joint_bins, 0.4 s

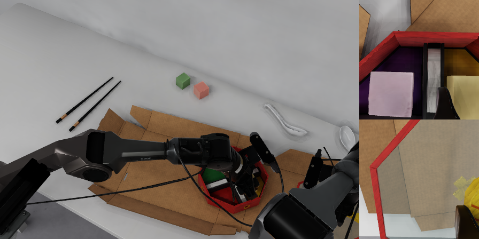R joints -21 101 -76 0 67 -113, 326 -417 118, 4 -1 -100, 100 5 4, 24. L joints -59 150 -140 11 58 -22, 340 -213 51, 36 -31 -88, -66 -75 -1, 44. Camera -201 -297 984, 54 28 -79, 46 -89 0

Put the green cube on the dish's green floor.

128 128 128 128 128 128 25 147 104 172 125 105 134 112
